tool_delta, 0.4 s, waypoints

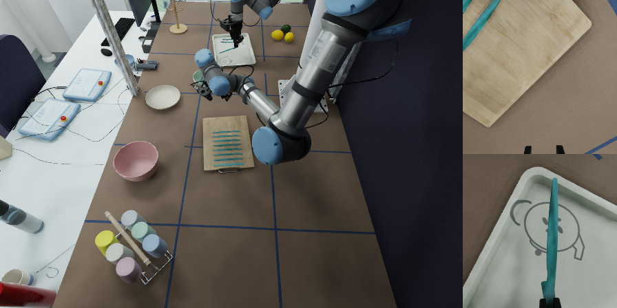R 30 899 1483, 0 100 0, -57 0 82, 10. L -33 867 953, 25 93 27, -74 0 67, 27. Camera 994, 0 82 57, 100 0 0

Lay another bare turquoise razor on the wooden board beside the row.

R619361500500500437490 L401568538472499431499
